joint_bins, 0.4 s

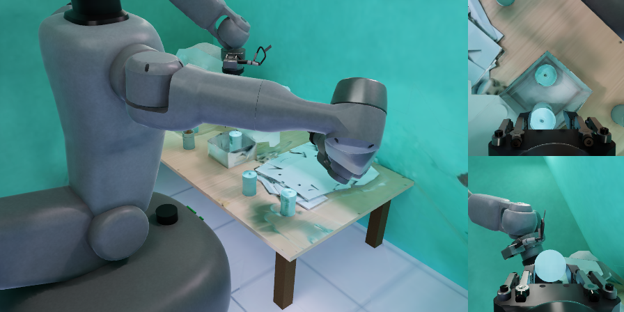R joints -154 -40 85 85 117 25 -65, 476 -25 272, 10 97 23, 91 0 -42, 40. L joints 115 62 -61 -99 -34 -2 51, 441 168 111, -5 -5 -100, -73 69 0, 45. Camera -324 -901 755, 51 70 -50, 81 -59 -1

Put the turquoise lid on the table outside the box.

128 128 128 128 128 128 128 0 147 111 120 155 105 87 148 117
